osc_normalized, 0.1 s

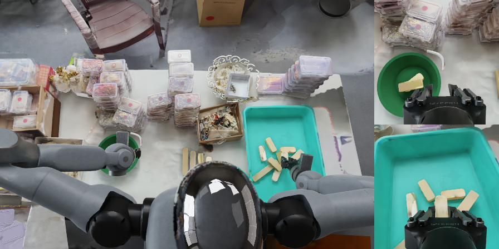R 284 -424 100, 54 -7 -84, -13 -99 0, 27. L 292 268 171, 34 0 -94, 0 -100 -1, 35. Camera -19 49 1329, 35 -1 -94, 0 -100 1

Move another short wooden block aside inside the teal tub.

[-0.011, -0.007, -0.008, 0.000, 0.000, 0.000, 1.00, 0.000, 0.000, 0.000, 0.000, 0.000, 0.000, 0.34]
